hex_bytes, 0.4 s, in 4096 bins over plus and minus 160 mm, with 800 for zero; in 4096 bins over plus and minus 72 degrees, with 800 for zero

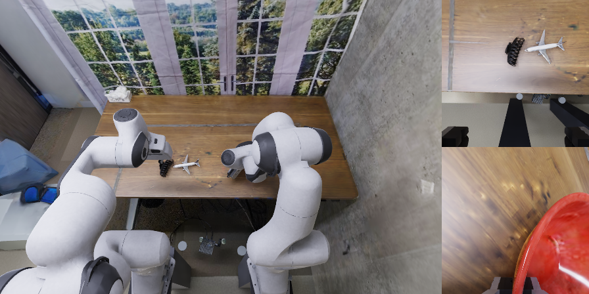R 142 1084 612, 38 84 39, 59 -54 60, 5. L -283 804 461, -1 100 1, 100 1 1, 78. Camera 1125, 1 83 55, 100 -1 0

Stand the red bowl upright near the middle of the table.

80F9046757FE802801FFF800800800800800800000
